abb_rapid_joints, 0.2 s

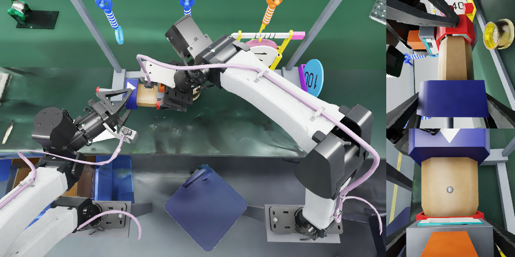R joints 43 120 109 -51 -28 -40, 317 95 178, -2 62 -78, 100 0 -2, 65. L joints -3 64 14 40 41 103, 301 185 191, 71 -69 -14, -2 18 -98, 60. Camera 55 3 715, 30 2 -95, 2 -100 -2
T_ROB_R: MoveAbsJ [43.0,120.0,108.5,-50.6,-27.7,-39.7], vmax, fine, tool0;
T_ROB_R: g_MoveTo 65.0;
T_ROB_L: MoveAbsJ [-3.2,64.4,14.4,39.6,40.6,103.4], vmax, fine, tool0;
T_ROB_L: g_MoveTo 60.0;

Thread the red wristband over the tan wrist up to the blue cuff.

T_ROB_R: MoveAbsJ [43.4,120.6,109.8,-50.9,-27.6,-39.3], vmax, fine, tool0;
T_ROB_R: g_MoveTo 63.6;
T_ROB_L: g_MoveTo 19.7;
